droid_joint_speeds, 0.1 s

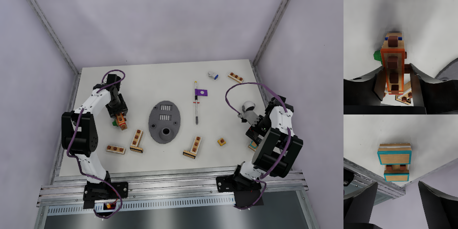R joints -31 82 55 -63 0 -77, 175 -450 78, 0 0 -100, 72 -70 0, 84. L joints -9 106 80 -49 -7 -29, 367 254 67, 26 8 -96, 36 -93 2, 42. Camera -179 4 974, 50 -2 -86, -6 -100 -1

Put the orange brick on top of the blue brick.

[0.00, 0.00, 0.00, 0.00, 0.00, 0.00, 0.11, 0.00, 0.01, 0.00, 0.01, 0.00, 0.00, 1.00]
